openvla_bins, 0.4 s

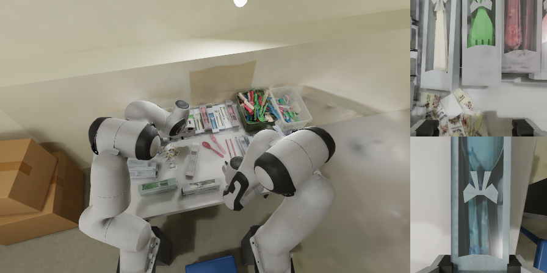R 141 262 1143, 2 55 84, 38 77 -51, 37. L -167 10 1284, -21 58 79, 95 -7 30, 62. Camera 1148, -2 -55 -84

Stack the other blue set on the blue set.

128 128 128 128 128 128 0 128 128 128 128 128 128 204
